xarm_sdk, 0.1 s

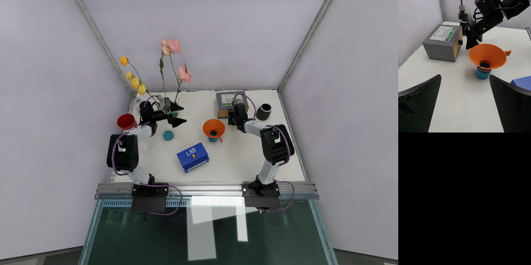R 443 -191 59, 76 9 -64, -9 100 3, 39. L 374 119 223, 27 -96 0, -96 -27 1, 86. Camera -170 0 962, 50 3 -87, 0 -100 -3
right.set_servo_cartesian([442.8, -191.4, 59.4, 177.7, 50.1, -176.5])
right.set_gripper_position(379)
left.set_servo_cartesian([374.3, 118.9, 223.1, 103.0, -89.2, 2.4])
left.set_gripper_position(846)

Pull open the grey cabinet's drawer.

right.set_servo_cartesian([462.6, -190.4, 78.4, 177.3, 54.6, -177.4])
right.set_gripper_position(391)
left.set_servo_cartesian([373.2, 119.1, 229.1, -62.5, -89.6, 167.9])
left.set_gripper_position(850)
